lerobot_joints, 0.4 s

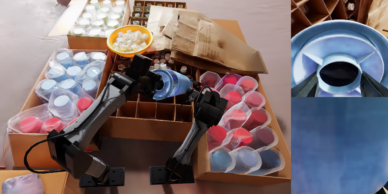R joints -35 134 61 80 -75 -42, 459 -293 397, 77 64 2, 42 -53 74, 91. L joints -35 86 89 -45 10 -92, 325 -101 586, 49 -56 -67, 57 -37 73, 56. Camera -108 -28 1127, 56 -3 -83, -4 -100 1
{"right_j1.pos": -35.5, "right_j2.pos": 134.1, "right_j3.pos": 60.9, "right_j4.pos": 79.5, "right_j5.pos": -75.2, "right_j6.pos": -41.7, "right_grip.pos": 92, "left_j1.pos": -35.3, "left_j2.pos": 85.9, "left_j3.pos": 88.6, "left_j4.pos": -45.4, "left_j5.pos": 9.9, "left_j6.pos": -91.8, "left_grip.pos": 57}

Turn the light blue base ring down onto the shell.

{"right_j1.pos": -35.5, "right_j2.pos": 134.1, "right_j3.pos": 60.9, "right_j4.pos": 79.3, "right_j5.pos": -75.1, "right_j6.pos": -41.7, "right_grip.pos": 51, "left_j1.pos": -36.0, "left_j2.pos": 89.8, "left_j3.pos": 87.4, "left_j4.pos": -38.3, "left_j5.pos": 10.2, "left_j6.pos": -91.2, "left_grip.pos": 15}
